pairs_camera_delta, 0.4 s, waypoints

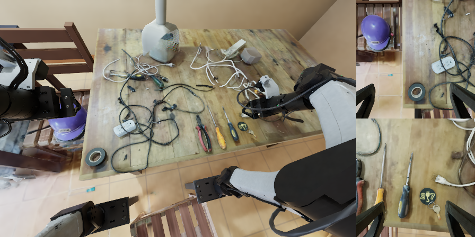R 305 -40 523, -23 6 97, 94 -24 23, 79. L -326 -28 341, -20 1 98, 97 -13 20, 98. Camera 566, 11 -46 -88

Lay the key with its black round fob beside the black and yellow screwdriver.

R: position x=-58 y=-41 z=-96 rotation rx=+1.2 ry=+1.6 rz=+5.9 grip=+18 | L: position x=+0 y=+0 z=+0 grip=+1
